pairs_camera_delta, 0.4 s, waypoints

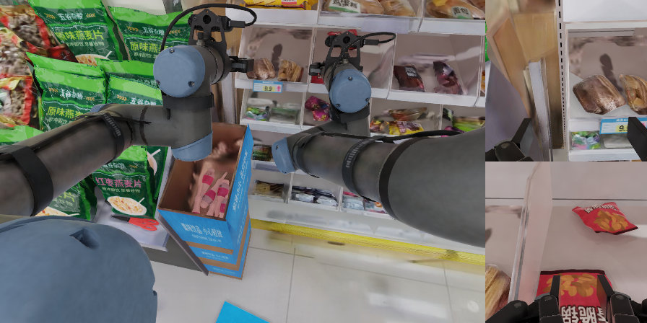R 257 -278 818, 15 -48 87, 99 8 -13, 35. L -37 -253 715, 21 -38 90, 98 14 -17, 87. Camera 609, -6 -53 -84

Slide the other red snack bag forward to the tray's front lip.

R: position x=+53 y=-68 z=+44 rotation rx=+16.0 ry=+2.5 rz=-0.1 grip=-1 | L: position x=+0 y=+0 z=+0 rotation rx=+0.0 ry=+0.0 rz=-0.1 grip=+1
